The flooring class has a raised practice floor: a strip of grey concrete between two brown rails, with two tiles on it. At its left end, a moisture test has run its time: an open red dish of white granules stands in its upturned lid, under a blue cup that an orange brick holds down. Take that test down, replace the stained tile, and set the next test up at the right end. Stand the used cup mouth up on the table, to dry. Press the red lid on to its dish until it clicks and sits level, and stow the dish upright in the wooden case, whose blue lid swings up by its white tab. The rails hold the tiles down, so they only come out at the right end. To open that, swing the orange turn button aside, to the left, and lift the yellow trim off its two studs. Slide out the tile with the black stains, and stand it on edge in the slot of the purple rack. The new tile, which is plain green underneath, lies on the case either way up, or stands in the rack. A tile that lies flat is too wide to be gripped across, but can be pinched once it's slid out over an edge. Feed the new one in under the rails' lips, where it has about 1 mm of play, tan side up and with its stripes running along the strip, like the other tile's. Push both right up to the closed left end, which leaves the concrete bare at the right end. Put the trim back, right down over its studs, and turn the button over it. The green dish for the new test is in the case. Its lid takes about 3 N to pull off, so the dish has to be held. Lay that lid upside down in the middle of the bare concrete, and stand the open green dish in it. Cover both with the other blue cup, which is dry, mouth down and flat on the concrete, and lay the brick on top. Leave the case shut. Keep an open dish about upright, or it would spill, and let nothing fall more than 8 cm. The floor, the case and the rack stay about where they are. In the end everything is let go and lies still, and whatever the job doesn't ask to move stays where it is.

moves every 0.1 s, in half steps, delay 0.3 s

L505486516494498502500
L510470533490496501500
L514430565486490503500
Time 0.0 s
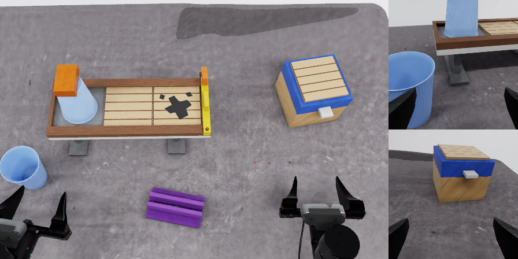C564 R577704322506521598599490496088 L430703311516521596599498484088

L517408587480486503500
L520400599476484503500
L522408600470484502500
L522416596466484504500
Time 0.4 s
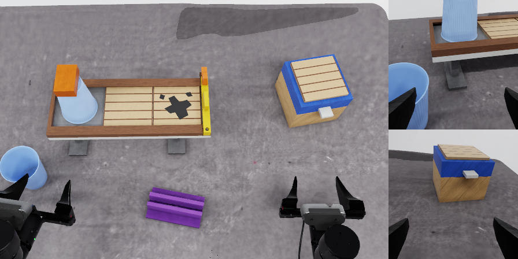C564 R577704322506521598599490496088 L433696319514532594599499485088

L522420594464484504500
L517432579466486502500
L514444567468486502500
L509466545476490503500
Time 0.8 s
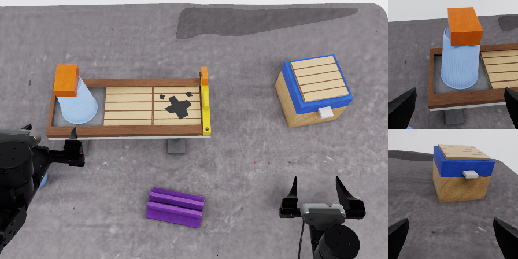C564 R577704322506521598599490496088 L438676339506548587600499494088

L508478531482492501500
L503494514488496501500
L500500504494498502500
L498504500
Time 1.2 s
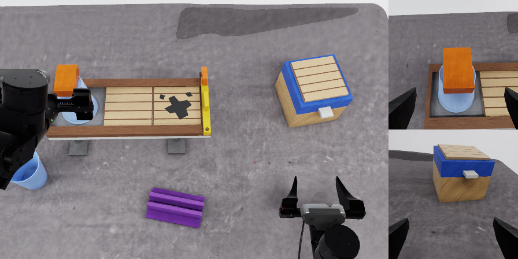C564 R577704322506521598599490496088 L441665352500562578600499501088

hold
hold
hold
hold
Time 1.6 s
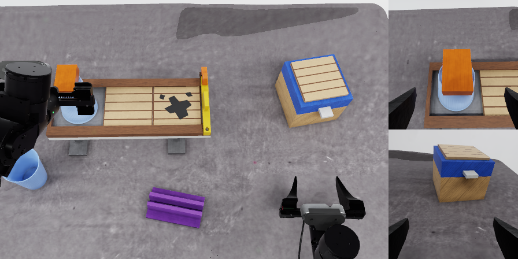C564 R577704322506521598599490496088 L441665353499565576600499502088

hold
hold
L499520514502498500480
L498540528502498500480
L495556548500498500489
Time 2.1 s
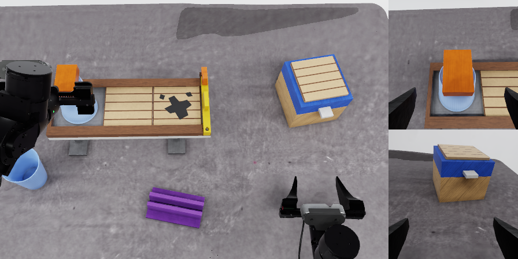C564 R577704322506521598599490496088 L441665353498565576600500503088

L495556558
L499544552
L501534542
L501516524
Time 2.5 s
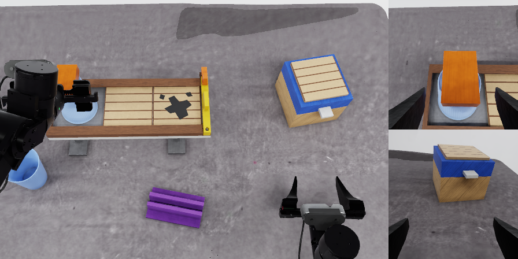C564 R577704322506521598599490496088 L440672359497565576600500505069

L501506510
hold
hold
hold
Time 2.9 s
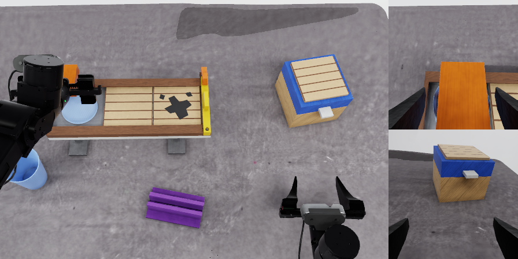C564 R577704322506521598599490496088 L440678366497565576600500505069

L502500502502502500460
L502500502502502500460
L500502500500500500474
L500502498500500500488
L500502498500500500488
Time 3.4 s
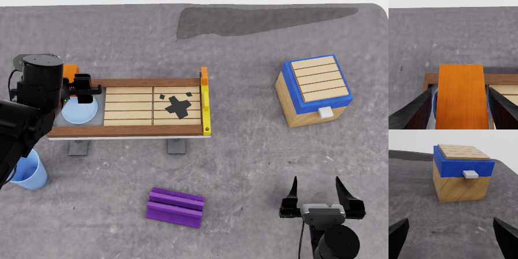C564 R577704322506521598599490496088 L440677366497564576600499504049

L500502500500500500488
hold
hold
L500482498
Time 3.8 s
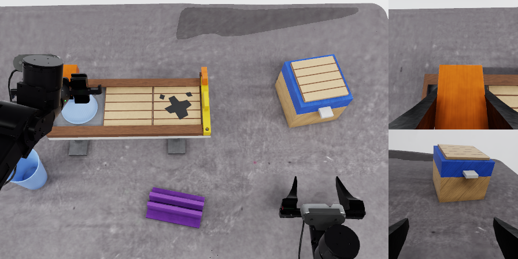C564 R577704322506521598599490496088 L440677366497564577600499504042

L500460496
L507454456500510500490
L513452419502520498490
L519488391502528498490
L521524387502532500490
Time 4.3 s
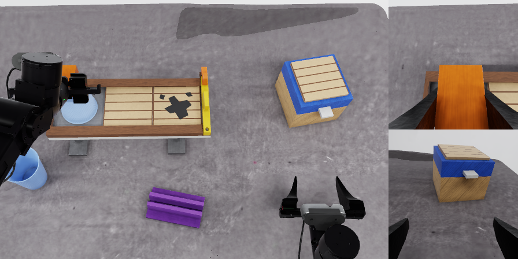C564 R577704322506521598599490496088 L440676365497566575600500504042

L520566403502528500490
L519580425504524500490
L515594445506518498490
L515596453508516498490
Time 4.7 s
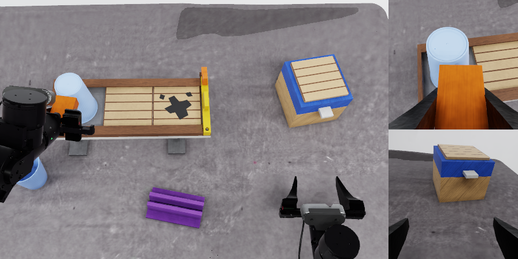C564 R577704322506521598599490496088 L443678343510568573599499487042

L517596459510516497490
L516596463512516497490
L516592467512514497490
L514586469510512497490
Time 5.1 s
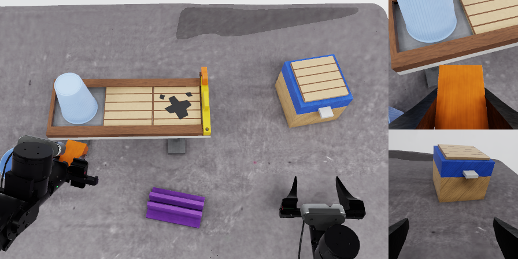C564 R577704322506521598599490496088 L444700329518570569597500475042

L513566483510510495490
L512550495512508495490
L512528507512504495490
L509516513512502497490
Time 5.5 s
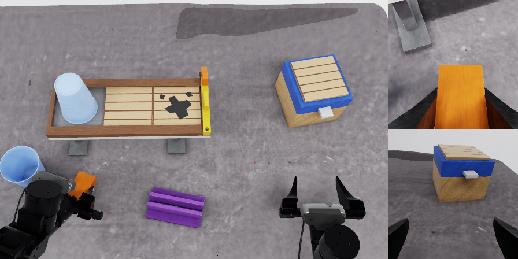C564 R577704322506521598599490496088 L446723319524570567595499467042

L507500514510500497490
L504498506
hold
hold
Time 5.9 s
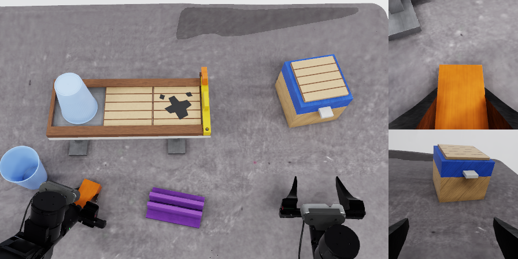C564 R577704322506521598599490496088 L447730319526567570594499465042

L500498502500500500524
L500498502500500500524
L500498502500500500517
hold
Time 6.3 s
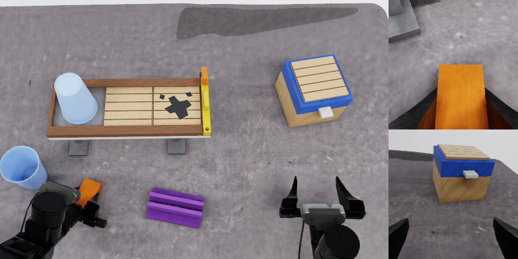C564 R577704322506521598599490496088 L447730319527566570594500465045

hold
hold
L498476494500500500523
L495454486500500500523
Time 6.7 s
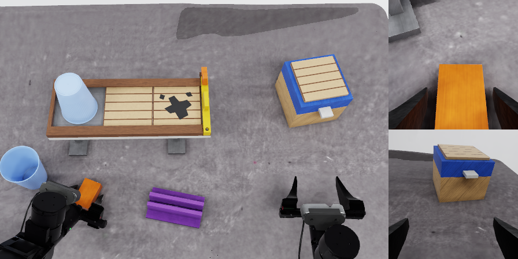C564 R577704322506521598599490496088 L447730319527566570594500465064

L493442484497480480514
L489444483494462460500
L490456495492446441500
L492468506492440431500
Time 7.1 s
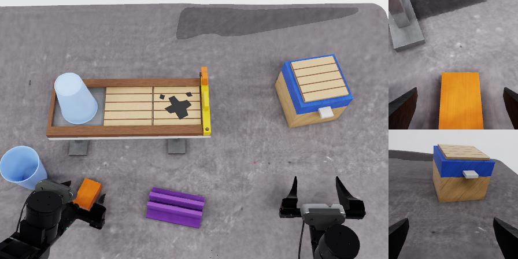C564 R577704322506521598599490496088 L447723318527564572594498466086

L493474512494438426500
L493474514499438422500
L493476514499438420500
L493474516499440418500
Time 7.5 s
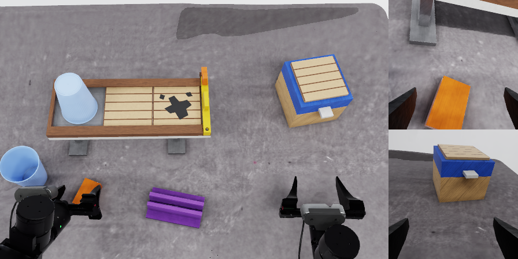C564 R577704322506521598599490496088 L446715318526557578593463496087

L493472516501442416500
L491474513503446414500
L491474513505448412500
L491474513505450412500
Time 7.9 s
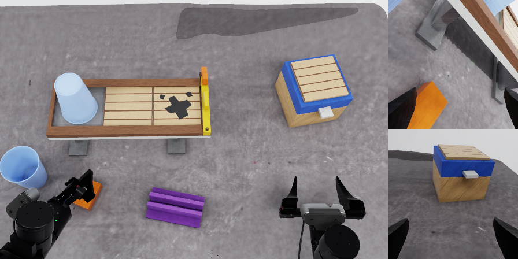C564 R577704322506521598599490496088 L445711320522547586560424526087

L491472515507454410500
L491474515507456410500
L491474519510460408500
L491474523512462407500
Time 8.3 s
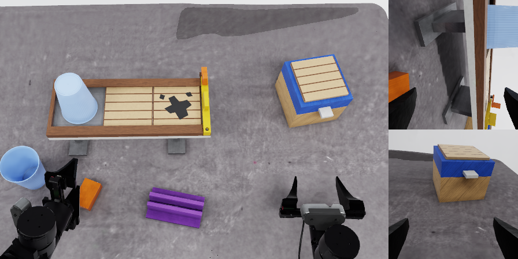C564 R577704322506521598599490496088 L444706323516534593503406534087

L490472535514466405500
L489470547516468405500
L490466566518472403500
L489460577522474403500
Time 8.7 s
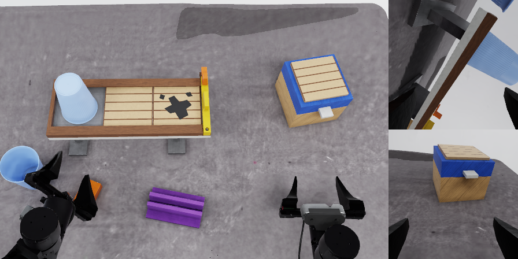C564 R577704322506521598599490496088 L443702327509523597445420524087

L491462576523480411500
L492468570521484419500
L493476550516490441500
L496484534513494457500
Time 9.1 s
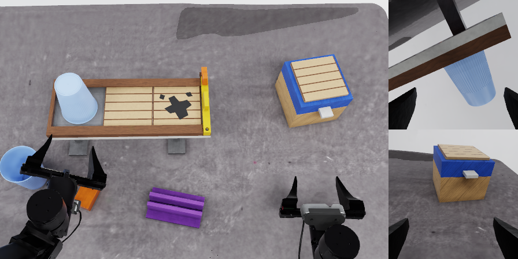C564 R577704322506521598599490496088 L442697340500511599408462505087

L497494516505496476500
L498498506503498490500
hold
hold
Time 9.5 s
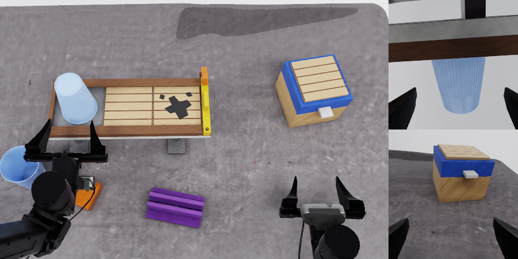C564 R577704322506521598599490496088 L441694349496502600400495496087

hold
hold
L499500522
L499496544
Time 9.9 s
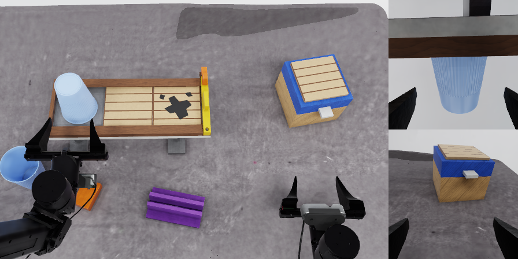C564 R577704322506521598599490496088 L441693349496502600400497496087

L500496564
L500500572
L500506560
L501506546
L503506524
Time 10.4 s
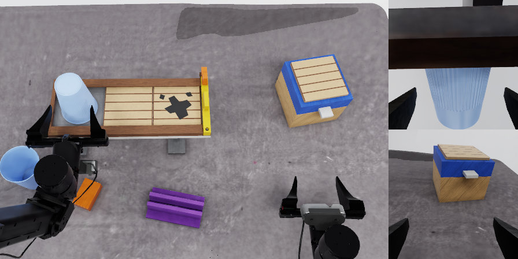C564 R577704322506521598599490496088 L440692359494501600400498494087

L502504508
L502506500
L502504502
L502504500
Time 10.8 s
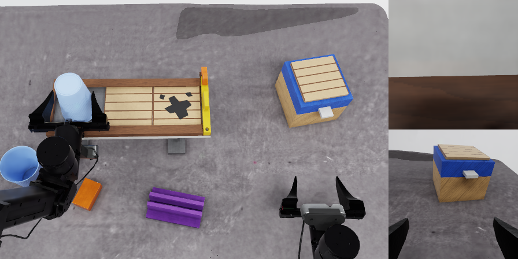C564 R577704322506521598599490496088 L440692366495501600400498495087

L502504500
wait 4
L500500500500500500472
L500500500500500500472
L500500500500500500483
L500500500500500500488
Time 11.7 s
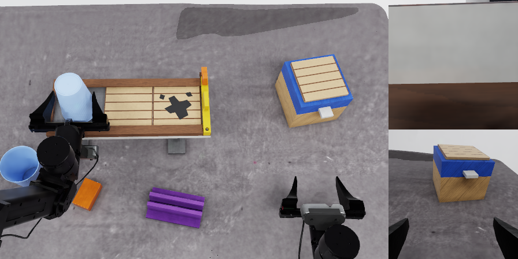C564 R577704322506521598599490496088 L440693366495502600400498495082

L500500500500500500488
L500500500500500500488
L500478500
L500454500
L500422500502500502490
L498410500500502504490
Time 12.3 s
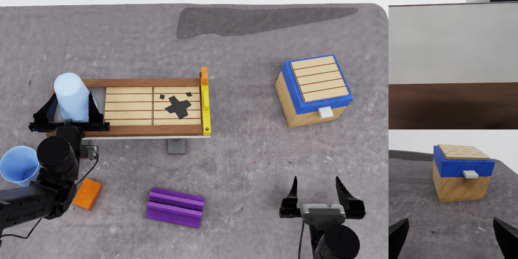C564 R577704322506521598599490496088 L440693366495502600400497495072

L480432505500508538490
L463462510498512572490
L455484513500514594490
L457478513504518598490
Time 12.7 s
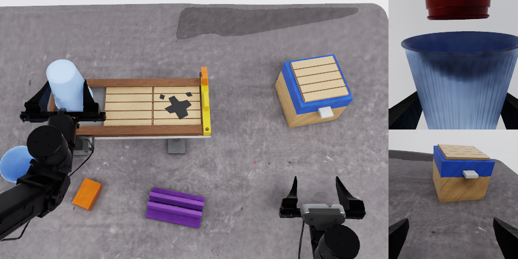C564 R577704322506521598599490496088 L439679366497501600400495497072

L459478512508520601490
L459476512512518601490
L459480512514518601490
L459482512516518601490
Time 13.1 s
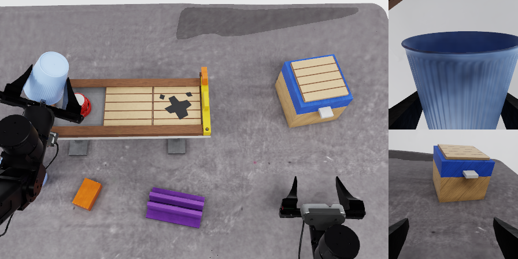C564 R577704322506521598599490496088 L431676368504502600413452504072

L459494512520518601490
L459502514522518600490
L457516513526518600490
L457522511530518600490
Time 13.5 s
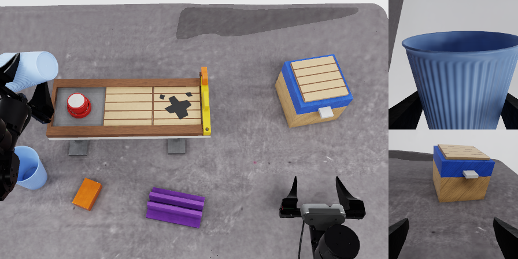C564 R577704322506521598599490496088 L420674371516501599463408507072

L457540511534518600490
L457550511536518600490
L457558511540518599490
L457560513542518599490
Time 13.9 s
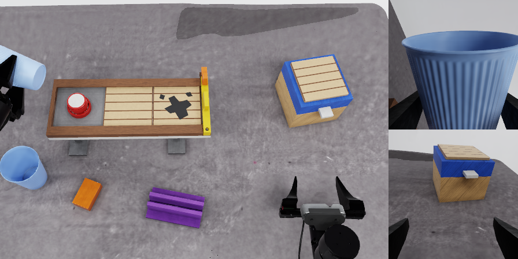C564 R577704322506521598599490496088 L411680374526501596520402496072

L457562513544516597490
L455564511546516597490
L455566511548516593490
L457568511549516589490
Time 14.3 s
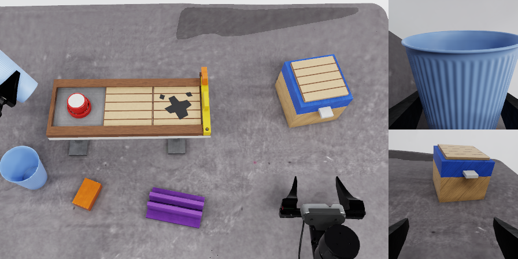C564 R577704322506521598599490496088 L402694376537500593567431473072

L469564508538512568490
L480560505529508550490
L492548504518504529490
L498538500509502515490
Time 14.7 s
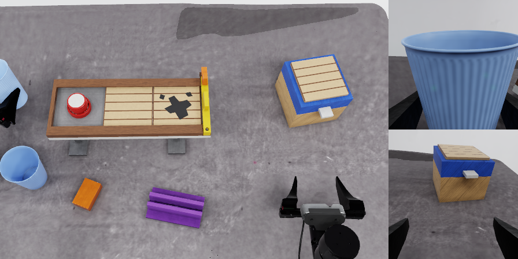C564 R577704322506521598599490496088 L394708378547499588587482454072

L500516500506500506490
L500504502
hold
hold
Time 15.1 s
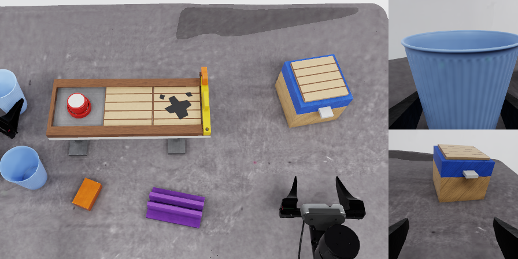C564 R577704322506521598599490496088 L392717379549499587587500451072

hold
hold
L500500500502500502517
L500500500500500500517
L500500500500500500513
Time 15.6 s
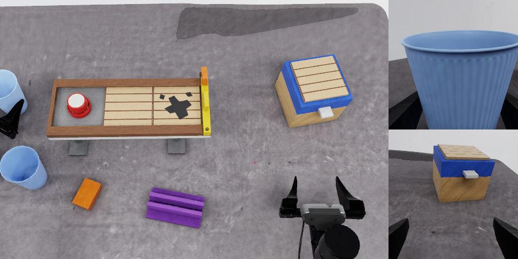C564 R577704322506521598599490496088 L392717379549498587587502451072

hold
hold
hold
L489494479496500502500
